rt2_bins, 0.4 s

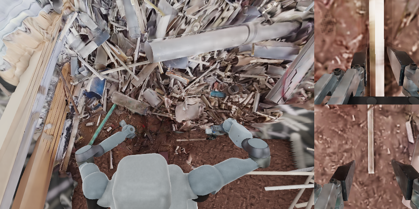R 338 -461 115, 1 34 -94, 100 -3 0, 50. L 498 214 21, 38 20 -91, 57 -82 5, 27. Camera 33 -49 1522, 41 -2 -91, -8 -100 -1

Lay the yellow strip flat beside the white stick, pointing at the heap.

0 128 128 128 128 128 128 128 127 128 137 128 128 128 255
